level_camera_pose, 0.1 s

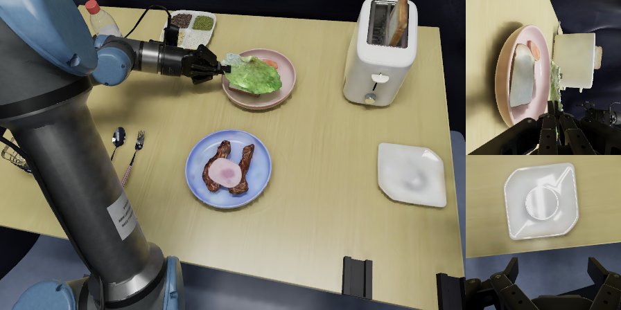R 447 645 296, -19 98 6, 30 0 96, 87. L -80 661 593, 95 32 1, 32 -95 0, 3. Camera 750, -8 89 46, 100 9 0
R612661324481598506530500596087 L480665398595532501532405500003

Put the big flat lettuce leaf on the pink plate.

R612661324480598506530500596087 L482671402595531502531405501000
